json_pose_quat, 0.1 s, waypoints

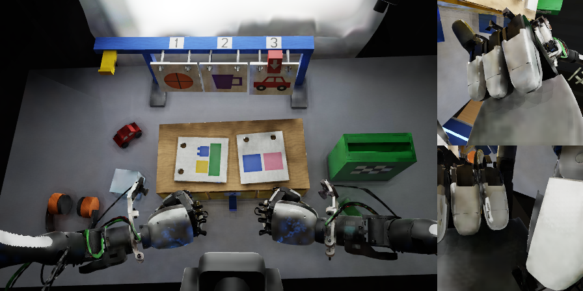R 300 -95 48, 17 21 -96, -1 -98 -22, 41, tips 39 108 70, 43 40 76, 26 76 4, 40 74 -8, 53 73 -26. L 302 134 46, 18 -19 -97, 1 -98 19, 42, tips 36 -107 72, 36 -40 75, 20 -73 12, 33 -72 -2, 47 -71 -16. Camera 145 -4 862, 35 6 -93, -1 -100 -7
{"right": {"position": [0.300, -0.095, 0.048], "rotation": [0.108, -0.990, 0.013, -0.086], "gripper": 0.041, "thumb": [0.039, 0.108, 0.070], "index": [0.043, 0.040, 0.076], "middle": [0.026, 0.076, 0.004], "ring": [0.040, 0.074, -0.008], "little": [0.053, 0.073, -0.026]}, "left": {"position": [0.302, 0.134, 0.046], "rotation": [0.096, 0.991, 0.013, 0.087], "gripper": 0.042, "thumb": [0.036, -0.107, 0.072], "index": [0.036, -0.040, 0.075], "middle": [0.020, -0.073, 0.012], "ring": [0.033, -0.072, -0.002], "little": [0.047, -0.071, -0.016]}}

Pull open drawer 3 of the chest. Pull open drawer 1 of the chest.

{"right": {"position": [0.305, -0.097, 0.038], "rotation": [0.106, -0.990, 0.011, -0.087], "gripper": 0.000, "thumb": [0.040, 0.100, 0.068], "index": [0.043, 0.047, 0.074]}, "left": {"position": [0.307, 0.132, 0.038], "rotation": [0.101, 0.991, 0.013, 0.087], "gripper": 0.000, "thumb": [0.037, -0.099, 0.070], "index": [0.036, -0.046, 0.072]}}
